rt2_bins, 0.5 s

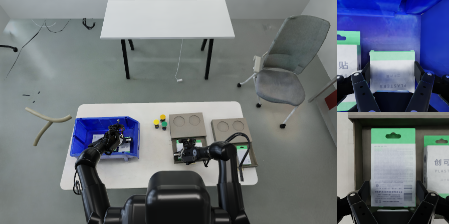R 386 -109 40, 32 3 -95, 8 -100 -1, 80. L 473 279 32, 30 -9 -95, 5 -99 11, 72. Camera 1 8 1275, 49 -2 -87, -1 -100 1

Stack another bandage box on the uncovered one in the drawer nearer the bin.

0 128 128 153 132 130 126 20 128 128 159 124 128 128 56
